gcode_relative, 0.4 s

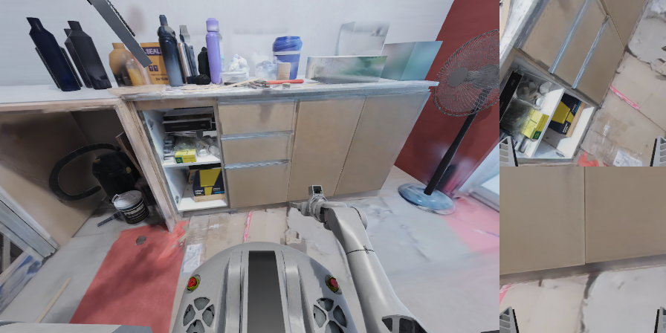R 500 -225 393, 77 1 -64, 0 -100 -1, 119. L 320 273 1055, 56 -16 -81, -74 -54 -40, 119. Base. Camera -123 26 1034, 84 2 -55, 1 -100 -2

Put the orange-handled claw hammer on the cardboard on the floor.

M100 (base) 19.7 3.4 -1.7
